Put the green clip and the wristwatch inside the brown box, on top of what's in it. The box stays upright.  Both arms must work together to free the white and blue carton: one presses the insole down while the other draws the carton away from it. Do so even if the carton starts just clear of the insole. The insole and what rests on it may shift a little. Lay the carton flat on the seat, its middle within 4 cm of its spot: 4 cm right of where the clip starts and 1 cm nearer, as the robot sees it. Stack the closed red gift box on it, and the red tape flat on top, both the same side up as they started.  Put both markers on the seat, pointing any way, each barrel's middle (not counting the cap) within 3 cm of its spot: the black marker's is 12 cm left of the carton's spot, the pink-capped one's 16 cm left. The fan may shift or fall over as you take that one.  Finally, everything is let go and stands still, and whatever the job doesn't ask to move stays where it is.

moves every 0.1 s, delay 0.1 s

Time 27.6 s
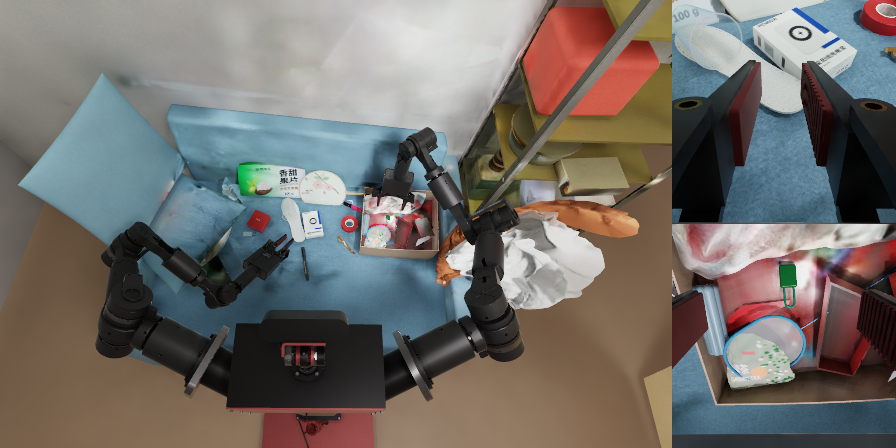C562 R557824441502600507598499482085e608756382 L462847418544548575586500449025e361759377

R431533503515492493500e456513497
R411529501520488495500e447513494
R396519497524485498500e445511490
R388507490525482501500e446507488
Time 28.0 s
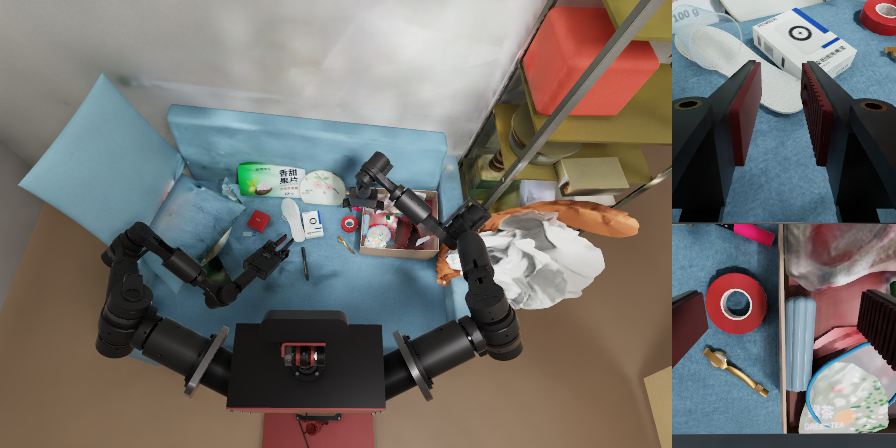C562 R524836443507594534600495494085e591760380 L462847418544548575586500449025e361759377

R390496482523481504500e451504488
R409490478518483505500e462502489
R442491483511489503500e476500492
R476496492504495501500e489500497
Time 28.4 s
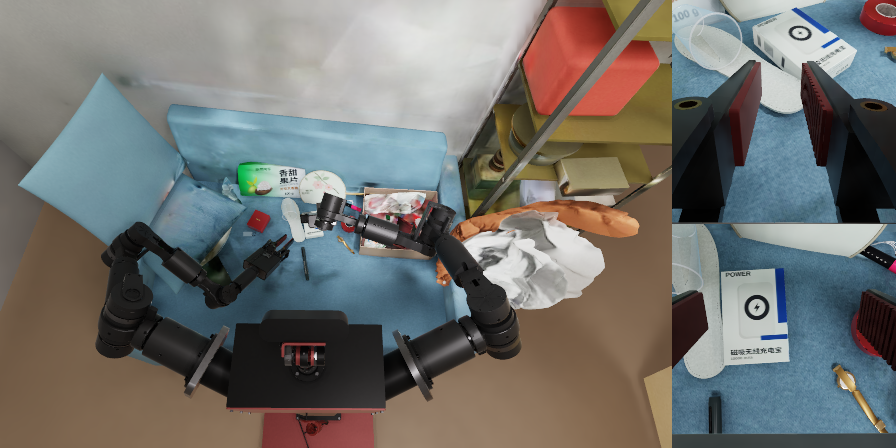C562 R490834437493583556599499514085e577762376 L462847417544548575586500449025e361759377

R494499498
hold
hold
hold
R500503500 L503504503499500500476
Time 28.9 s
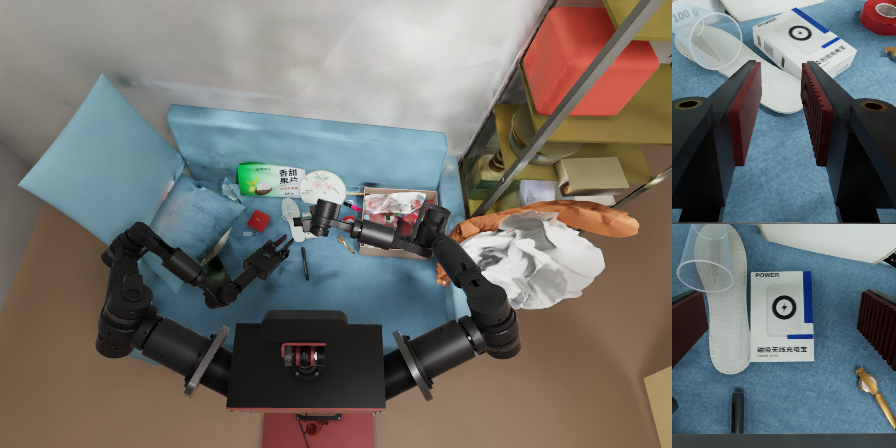C562 R486833435491581558599500516085e574762376 L462847417544548575586500449025e361759377

R500506501 L505509507499500500476
R499507501 L505511509499500501485
R500508500 L506511508
R500506501 L505507506
